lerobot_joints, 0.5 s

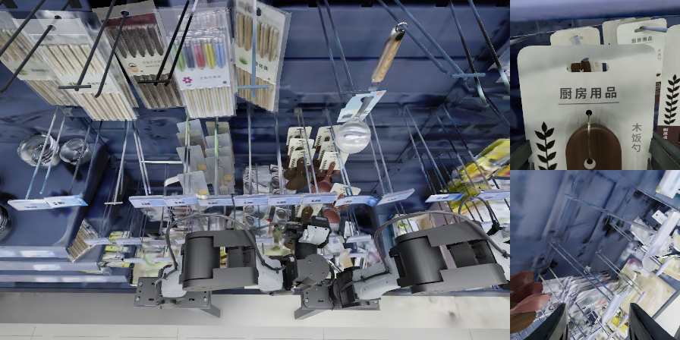R joints -86 96 65 -59 -44 -24, 136 -511 942, 69 4 -72, -63 -45 -63, 40. L joints -86 116 46 65 -80 1, 192 -136 966, 100 -10 -2, -10 -99 -11, 70. Camera -102 -6 1707, 49 1 -87, 1 -100 -1
{"right_j1.pos": -86.0, "right_j2.pos": 96.3, "right_j3.pos": 65.0, "right_j4.pos": -58.6, "right_j5.pos": -44.1, "right_j6.pos": -23.9, "right_grip.pos": 40, "left_j1.pos": -86.2, "left_j2.pos": 116.4, "left_j3.pos": 46.1, "left_j4.pos": 64.5, "left_j5.pos": -80.4, "left_j6.pos": 0.7, "left_grip.pos": 71}

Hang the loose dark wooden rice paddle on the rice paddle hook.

{"right_j1.pos": -86.0, "right_j2.pos": 96.3, "right_j3.pos": 65.0, "right_j4.pos": -58.6, "right_j5.pos": -44.1, "right_j6.pos": -23.9, "right_grip.pos": 41, "left_j1.pos": -85.7, "left_j2.pos": 115.9, "left_j3.pos": 46.1, "left_j4.pos": 65.3, "left_j5.pos": -79.6, "left_j6.pos": 1.1, "left_grip.pos": 66}
